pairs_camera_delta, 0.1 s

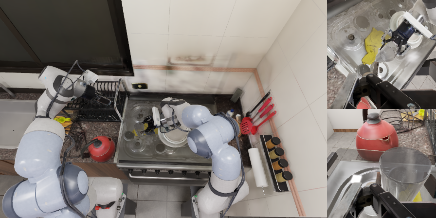R -160 136 1213, -90 35 26, -14 -81 58, 68. L -300 -40 973, 61 33 72, 64 33 -69, 80. Camera 1251, 3 -53 -85

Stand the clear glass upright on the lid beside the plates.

R: position x=-2 y=+5 z=+12 rotation rx=+1.9 ry=+0.5 rz=-0.3 grip=+20 | L: rotation rx=+0.0 ry=+0.1 rz=+0.0 grip=-1
